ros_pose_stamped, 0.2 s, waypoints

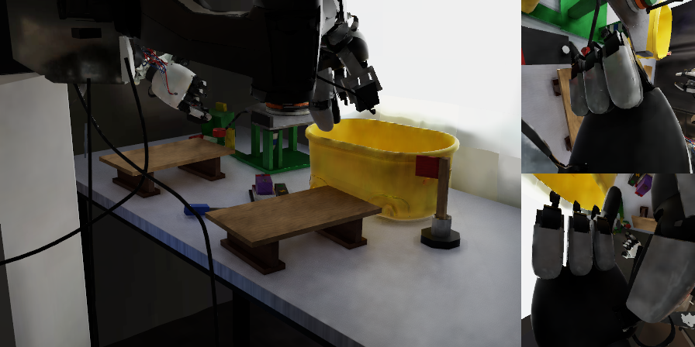R 315 -179 212, -16 31 -94, -88 -48 -1, 40, tips 33 106 75, 35 42 81, 22 77 10, 38 76 -3, 52 74 -17. L 422 384 120, 44 19 -88, 12 -98 -15, 54, tips 31 -108 76, 32 -28 79, 21 -71 12, 36 -70 -1, 51 -70 -13. Camera -400 -886 438, 60 74 -30, 78 -63 0
right_pose: {position: {x: 0.3153, y: -0.1794, z: 0.2119}, orientation: {x: -0.848, y: 0.500, z: 0.150, w: 0.092}}
right_gripper: {position: 0.0395}
right_thumb: {thumb_x: 0.0330, thumb_y: 0.1065, thumb_z: 0.0754}
right_index: {index_x: 0.0352, index_y: 0.0419, index_z: 0.0807}
right_middle: {middle_x: 0.0223, middle_y: 0.0773, middle_z: 0.0097}
right_ring: {ring_x: 0.0383, ring_y: 0.0757, ring_z: -0.0031}
right_little: {little_x: 0.0517, little_y: 0.0740, little_z: -0.0174}
left_pose: {position: {x: 0.4223, y: 0.3839, z: 0.1202}, orientation: {x: -0.969, y: -0.041, z: -0.229, w: 0.087}}
left_gripper: {position: 0.0541}
left_thumb: {thumb_x: 0.0309, thumb_y: -0.1082, thumb_z: 0.0763}
left_index: {index_x: 0.0320, index_y: -0.0279, index_z: 0.0793}
left_middle: {middle_x: 0.0213, middle_y: -0.0709, middle_z: 0.0117}
left_ring: {ring_x: 0.0355, ring_y: -0.0699, ring_z: -0.0006}
left_little: {little_x: 0.0511, little_y: -0.0696, little_z: -0.0128}

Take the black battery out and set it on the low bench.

right_pose: {position: {x: 0.3154, y: -0.1793, z: 0.2120}, orientation: {x: -0.848, y: 0.500, z: 0.150, w: 0.092}}
right_gripper: {position: 0.0455}
right_thumb: {thumb_x: 0.0330, thumb_y: 0.1063, thumb_z: 0.0754}
right_index: {index_x: 0.0353, index_y: 0.0424, index_z: 0.0806}
right_ring: {ring_x: 0.0383, ring_y: 0.0758, ring_z: -0.0031}
left_pose: {position: {x: 0.4051, y: 0.3601, z: 0.1299}, orientation: {x: -0.967, y: -0.025, z: -0.238, w: 0.085}}
left_gripper: {position: 0.0105}
